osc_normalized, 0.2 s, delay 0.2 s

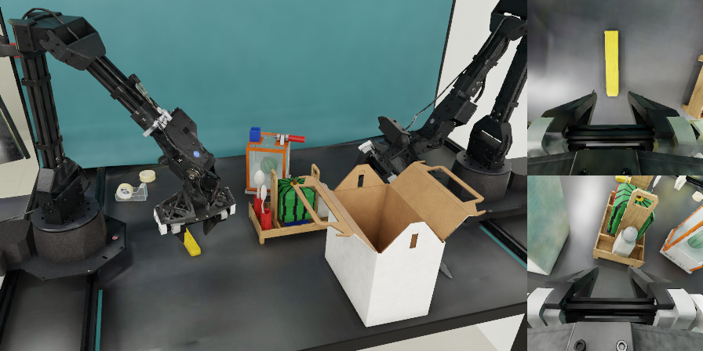R 1 -144 88, 0 83 -55, 95 17 25, 43. L -33 228 55, 36 8 -93, 24 -97 1, 45. Camera -811 277 627, 84 -21 -49, -24 -97 0

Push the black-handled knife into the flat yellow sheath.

[-0.054, -0.085, 0.001, -0.095, -0.134, 0.151, -0.46, 0.000, 0.000, 0.000, 0.000, 0.000, 0.000, -0.49]
